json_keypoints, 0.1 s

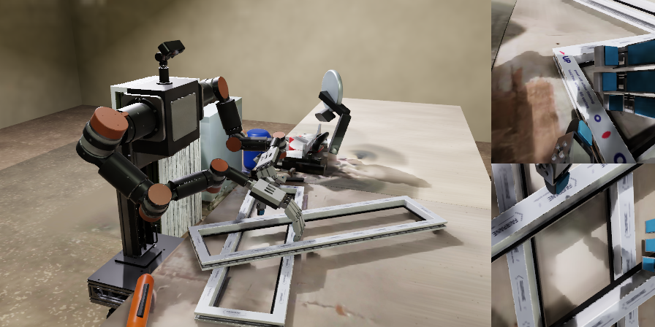R 563 -232 81, -31 -1 -95, -81 52 26, 141, tips -102 -34 150, -164 -200 127, -135 -219 124, -103 -234 124. L 445 213 33, 53 17 -83, 42 -90 9, 22, tips -99 71 132, -102 120 138, -60 110 119, -34 123 112. Camera 990 -1678 863, -32 88 -34, 94 34 0
{"right": {"points": [599.9, -231.2, 195.1, 628.0, -274.6, 60.2, 497.5, -190.2, 101.8], "thumb": [-101.8, -33.8, 149.5], "index": [-163.9, -200.4, 127.1], "middle": [-135.0, -219.3, 124.4], "ring": [-103.5, -234.1, 124.5]}, "left": {"points": [381.2, 193.6, 132.8, 453.9, 194.7, 35.1, 436.1, 232.3, 31.2], "thumb": [-99.5, 70.8, 132.1], "index": [-102.1, 120.1, 137.5], "middle": [-60.5, 109.6, 118.8], "ring": [-34.0, 123.1, 112.1]}}

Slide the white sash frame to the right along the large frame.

{"right": {"points": [604.7, -248.7, 195.2, 632.6, -292.8, 60.3, 502.9, -206.0, 101.8], "thumb": [-101.6, -33.8, 149.5], "middle": [-134.6, -218.7, 124.9], "ring": [-102.8, -233.2, 125.1]}, "left": {"points": [381.2, 193.6, 132.7, 453.6, 195.3, 34.9, 436.4, 231.8, 31.2], "thumb": [-99.7, 70.7, 132.2], "middle": [-60.9, 110.4, 119.6], "ring": [-33.6, 122.3, 111.2]}}
